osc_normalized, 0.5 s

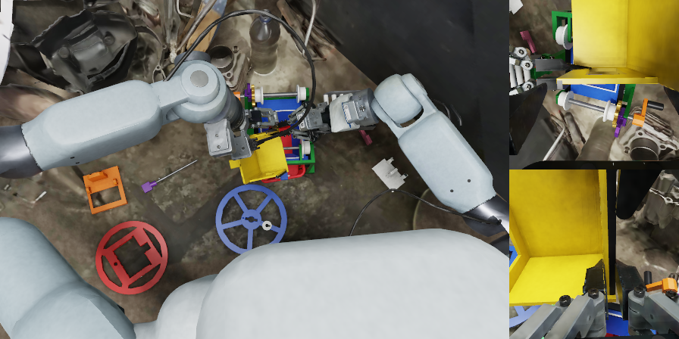R 395 -17 272, 2 84 -54, 95 15 27, 9. L 382 21 316, 5 -32 -95, -6 94 -32, 96. Camera 104 48 1194, 22 -2 -98, -9 -100 0

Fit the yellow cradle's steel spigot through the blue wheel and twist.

[0.000, 0.000, 0.000, 0.000, 0.000, 0.000, 1.00, 0.005, -0.026, -0.078, 0.000, 0.000, 0.000, -0.89]
